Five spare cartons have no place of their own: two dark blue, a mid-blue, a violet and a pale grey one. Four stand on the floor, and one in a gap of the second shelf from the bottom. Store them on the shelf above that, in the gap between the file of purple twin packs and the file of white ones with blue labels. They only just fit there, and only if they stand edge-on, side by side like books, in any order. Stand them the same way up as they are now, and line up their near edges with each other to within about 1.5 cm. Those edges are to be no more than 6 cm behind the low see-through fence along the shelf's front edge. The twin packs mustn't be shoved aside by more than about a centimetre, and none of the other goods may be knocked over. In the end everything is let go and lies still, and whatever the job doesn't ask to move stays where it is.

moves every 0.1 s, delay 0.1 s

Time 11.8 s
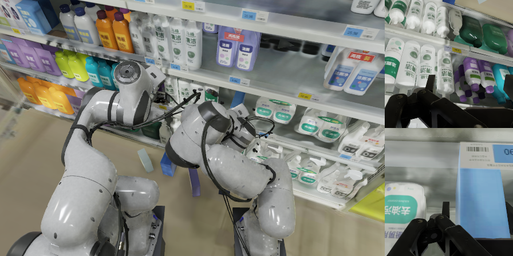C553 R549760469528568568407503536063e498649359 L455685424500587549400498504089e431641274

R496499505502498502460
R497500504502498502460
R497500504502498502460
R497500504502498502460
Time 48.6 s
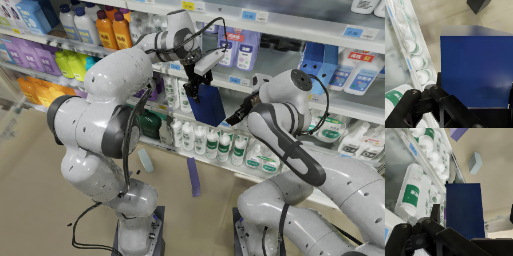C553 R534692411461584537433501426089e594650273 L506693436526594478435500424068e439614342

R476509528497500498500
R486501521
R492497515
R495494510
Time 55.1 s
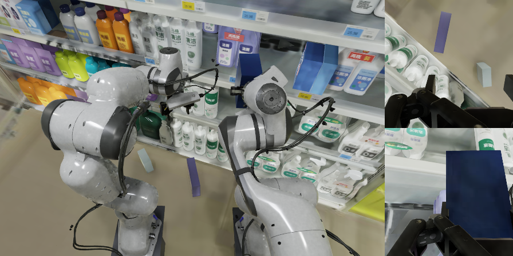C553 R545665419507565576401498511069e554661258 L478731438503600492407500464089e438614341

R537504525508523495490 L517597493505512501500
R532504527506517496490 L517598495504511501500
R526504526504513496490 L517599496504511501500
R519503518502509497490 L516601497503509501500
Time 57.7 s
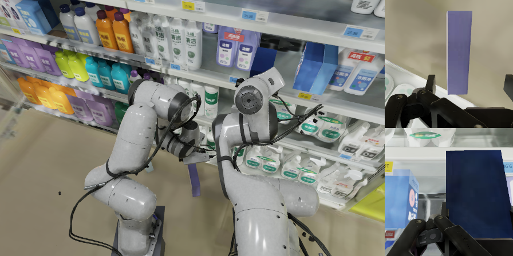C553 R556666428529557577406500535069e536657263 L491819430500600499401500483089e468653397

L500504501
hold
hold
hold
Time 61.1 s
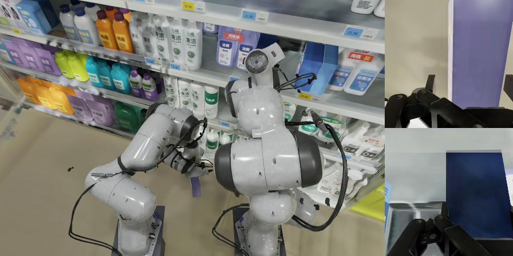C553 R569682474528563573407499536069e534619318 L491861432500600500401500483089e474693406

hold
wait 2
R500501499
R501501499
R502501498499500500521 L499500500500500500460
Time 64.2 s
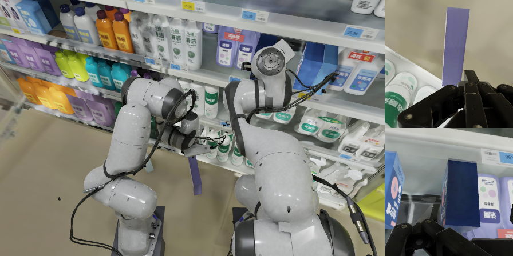C553 R561662444518567572402503521089e542634281 L491812436501600496403500477000e464648395

R500507504 L505527505503502500540
R500506504 L506544505503503500540
R500506503 L506557505504504500540
R500504501 L505565507504505501540
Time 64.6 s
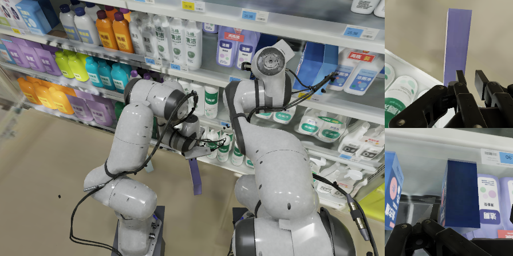C553 R561663445517567572402503521089e543633281 L492818435501600496402500478026e466653397

R500503499 L504568508505505501540
R500502499 L504568510505505501540
R500502498 L504567511505505501540
R500502498 L504566512504504501532
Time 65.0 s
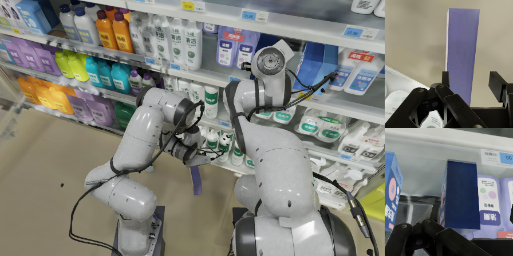C553 R561664445517568572402503521089e543633282 L493836433500600497402500481062e471669403

R500502498 L503565512504503500523
R500502498 L503562513504502500514
R500502498 L502560513504501500505
R500502498 L502549513504501500500
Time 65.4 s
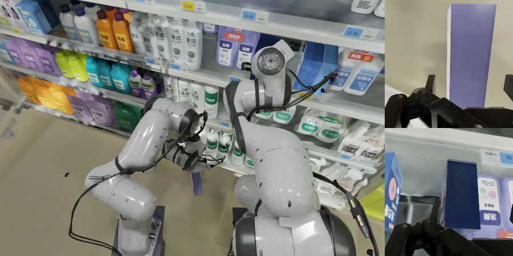C553 R561664445517568572402503521089e543633282 L493853433500600498401500483089e474685406

R499502498 L502539512504501500500
R499501498 L502524512504501500500
R499501498 L502513511504501500500
R499500498 L501505511503502500500
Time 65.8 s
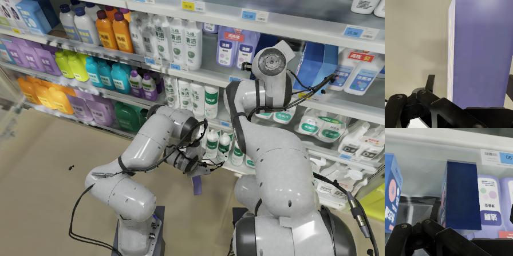C553 R561664445517568572402502521089e543633282 L493864434500600498401500483089e474696406

R499500498 L501502510503502500500
R498500498 L500501508503501501500
R498500498 L499501507
R498500498 L499501506
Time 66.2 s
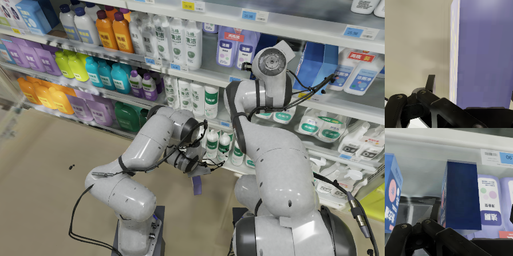C553 R561664445517568572402502521089e543633282 L494864435501600499401500483089e474697406

R498500498 L499501506
R498500498 L499501505
R498500498 L498501505
R498500498 L499501504
R498500499 L499501504
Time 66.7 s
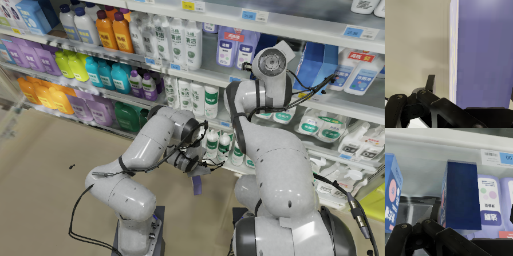C553 R561664445517567572402502521089e543633282 L494864436500600499401500484089e475697406

L500501504
L500501504
L500501504
L499501503
L499501503
L500501503
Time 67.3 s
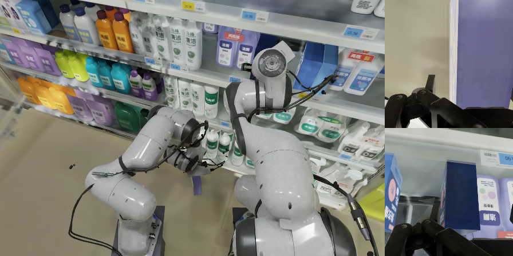C553 R561664445516567572402502520089e543633281 L494864436500600500401500484089e475697406

L500501503
L500501502
L500501502
L500501502
L500501502
L500501502
L500501502
L500501502
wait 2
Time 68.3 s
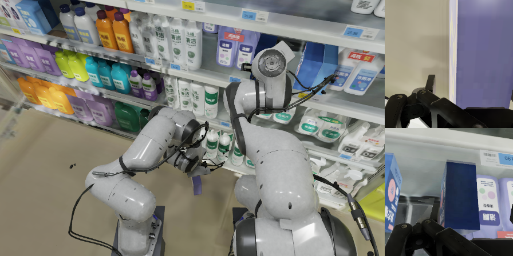C553 R561664445516567572402502520089e543633281 L494865436500600501401500484089e476698406

hold
hold
hold
hold
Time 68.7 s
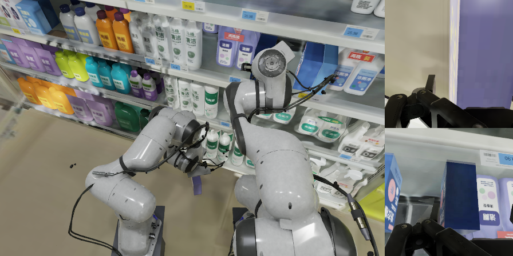C553 R561664445516567572402502520089e543633281 L494865437500600501401500484089e476698406

L500499500500501499460
L500499500500501499460
L500499499500501500460
L500500499499501500460
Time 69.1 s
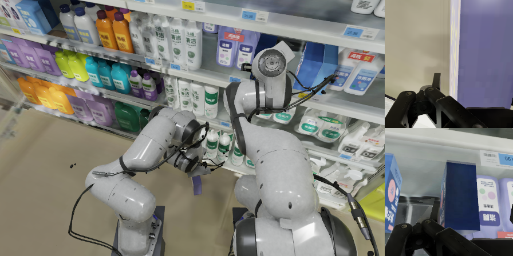C553 R561664445516567572402502520089e543633281 L494865437500600501401500484072e476698406

L500500499499501500460
L500500498499501500460
L499500498499501500460
L499500498499501500460
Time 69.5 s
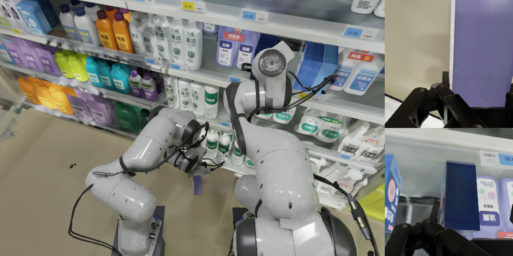C553 R561664445516567572402502520089e543633281 L494865437500600502401500483057e476698406

L499500498499501500460
L499500498
L499500498
L499500498
L499500498
L499500498
L499500498
L499487497
L499474497
L498448496
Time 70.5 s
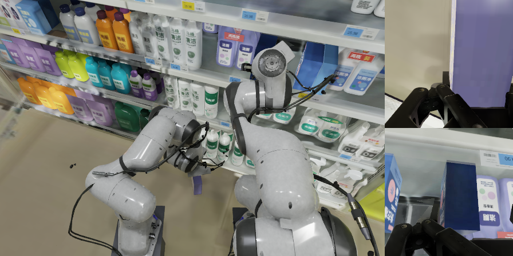C553 R561664445516567572402502520089e543633281 L494864437500600502401500483055e476696405

L497425494499501500460
L496404493498500500460
L494390491498500500460
L491383489496498501460
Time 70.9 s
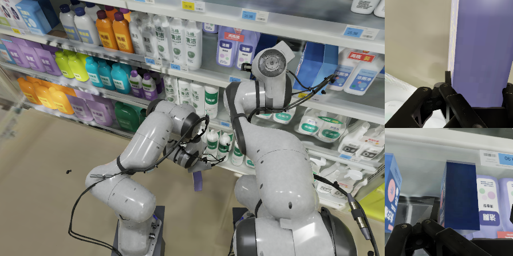C553 R561664445516567572402502520089e543633281 L495850439501600504401502483050e475684404

L487382486494496501490
L484382485493494501490
L483383486492492500490
R497503490499495500500 L483385487492490499490
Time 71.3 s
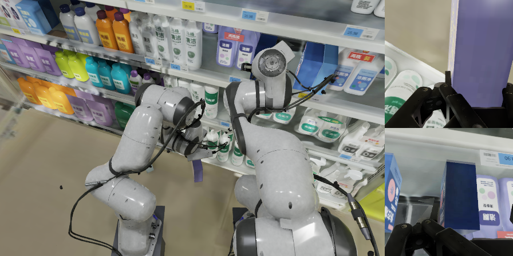C553 R561664445516567572402502520089e544633281 L494821441500600502402501479050e470657398

R494505479498490500500 L483387488492488498490
R488511459496480501500 L483388490492487497490
R482517440493473502500 L482389491491486497490
R476524430492467502500 L483390492491486497490
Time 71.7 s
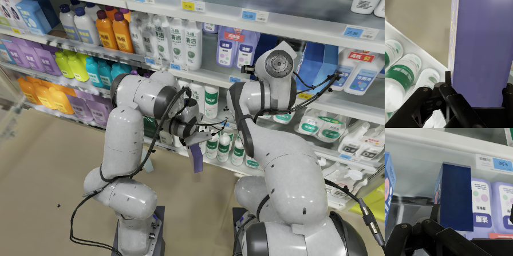C553 R559665441508569572400503509089e550635278 L491792443502600496406501466050e458636385

R471528427492464501500 L485391493492485497490
R467534434491463499500 L490392492492485496490
R465538443491462498500 L495393492492485496490
R463542456490463496500 L501394492492485495490
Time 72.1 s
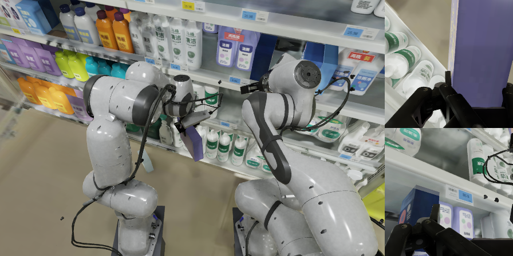C553 R552671424484576563404501474089e568646267 L488763445506599489412500452050e448622368

R462545466490463495500 L505395493492485495490
R463544474490466495500 L511397492492485494490
R466542480491469494500 L515398491492485494490
R465538491492475494500 L518405490493486493490
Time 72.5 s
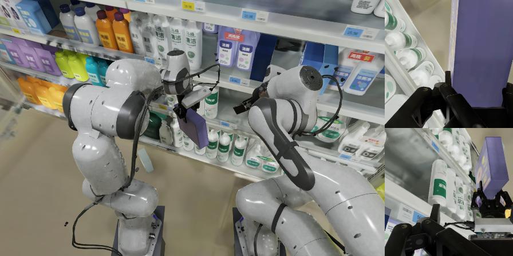C553 R541683415467582547420501440089e582649268 L491734444513598484422500438050e443617355

R464536501494480494500 L519412489493487494490
R465531512495487496500 L517425489494489494490
R466526521497493497500 L515436490494491495490
R473519521498497498500 L511452491495493496490
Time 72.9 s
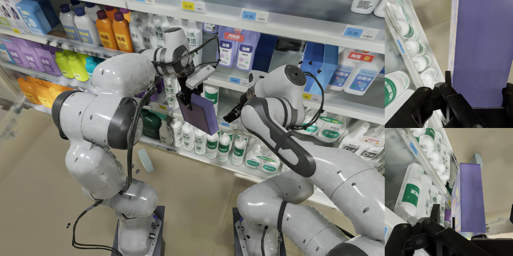C553 R530693415462586535433501425089e589642277 L497711443521596481431501428050e440615347

R480513519 L507463492496495497490
R488506513 L503475493497498498490
R494500508 L500483493
R497498504 L499487493
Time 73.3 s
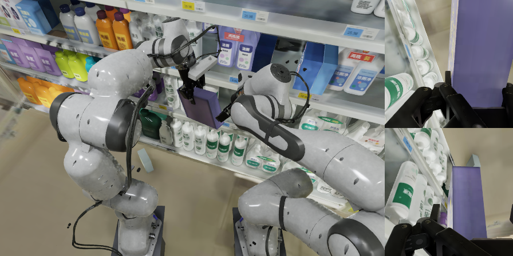C553 R525698419462587532435500424089e588634286 L500702443525595480435501424050e439615346

R498496502 L498489493
R498497501 L498489494
R498497501 L498489494
R498498500 L498489494
R498498500 L498489494
R498498500 L498489494
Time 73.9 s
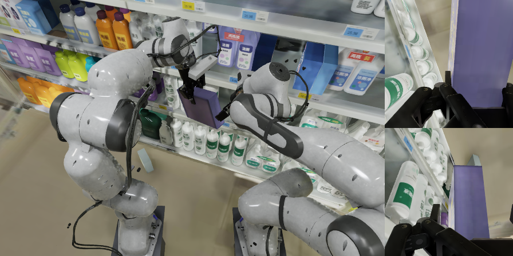C553 R524698420462587532435500424089e588633287 L500702442525595480435501424050e439615346

R498498500 L498490495
R498498500 L498492496
R498498500 L499495497
L499499498
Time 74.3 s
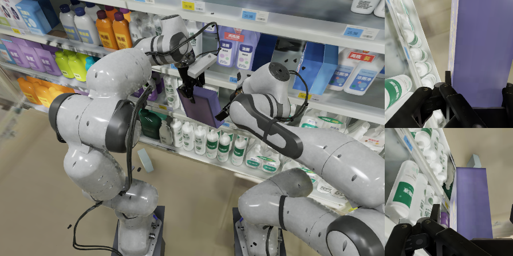C553 R524697420462587532435500424089e588633287 L499700441525594479435500424050e439615345

hold
L500503500
L500503500
L500503500
L500503500
L500503500
L499503500
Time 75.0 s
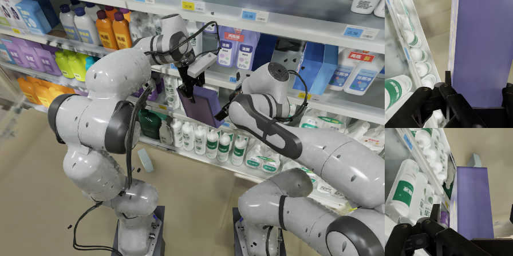C553 R523697420463587533435501424089e588633287 L499699441525594479435500424050e439614344

L499503500
L499503500
R494504506500501500493 L500503500
R486509511500502500493 L500503500
